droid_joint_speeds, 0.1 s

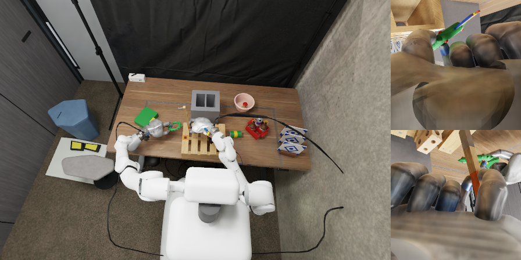R joints -59 -11 -28 -128 -60 -14 42, 463 109 218, -1 65 -76, -100 -1 1, 11, tips -44 -159 215, -46 -192 218, -19 -163 136, 2 -167 131, 22 -172 125. L joints 32 44 24 -40 76 -70 57, 503 250 118, 23 -71 -67, 80 -25 54, 10, tips -37 152 211, -41 188 216, -11 152 137, 10 155 132, 31 158 127. Camera -179 42 1379, 48 2 -88, 6 -100 1

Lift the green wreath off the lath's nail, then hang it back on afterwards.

[-0.07, 0.16, -0.08, 0.11, 0.02, -0.03, -0.23, 1.00, 0.000, 0.000, 0.000, 0.000, 0.000, 0.000, 0.000, 0.000, 0.000, 0.000, 0.000, 0.000, 0.000, 0.000, 0.000, 0.00, 0.00, 0.00, 0.00, 0.00, 0.00, 0.00, 1.00, 0.000, 0.000, 0.000, 0.000, 0.000, 0.000, 0.000, 0.000, 0.000, 0.000, 0.000, 0.000, 0.000, 0.000, 0.000]
